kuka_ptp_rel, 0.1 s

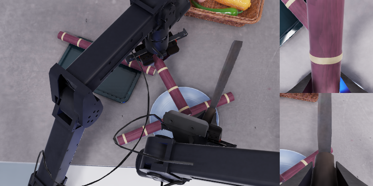R joints 78 104 74 -92 59 111, 194 -94 169, 77 -45 -46, -36 -89 27, 26. L joints -38 134 132 -88 -1 -65, 363 34 125, 0 1 -100, 48 -88 -1, 28. Camera -13 11 852, 36 9 -93, 5 -100 -7

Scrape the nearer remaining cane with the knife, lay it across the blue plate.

R: PTP_REL {A1 -0.02, A2 -0.06, A3 0.23, A4 -0.33, A5 -0.04, A6 -0.11}
R: GRIP(0.0)
L: PTP_REL {A1 -0.05, A2 0.22, A3 0.43, A4 -0.17, A5 -0.01, A6 12.03}
L: GRIP(0.0)
